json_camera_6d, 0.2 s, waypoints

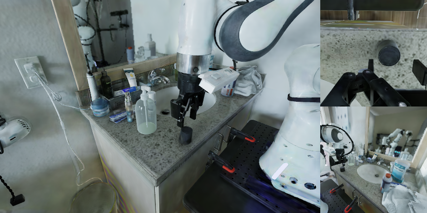R 88 47 510, 1 87 49, -72 35 -61, 62. Camera 379, -1 -87 -50
{"arm": {"position": [0.088, 0.047, 0.510], "rotation": [0.698, 0.348, -0.626, -0.716, 0.347, -0.605], "gripper": 0.062}}

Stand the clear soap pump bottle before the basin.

{"arm": {"position": [0.067, -0.019, 0.484], "rotation": [0.700, 0.353, -0.621, -0.714, 0.349, -0.607], "gripper": 0.062}}
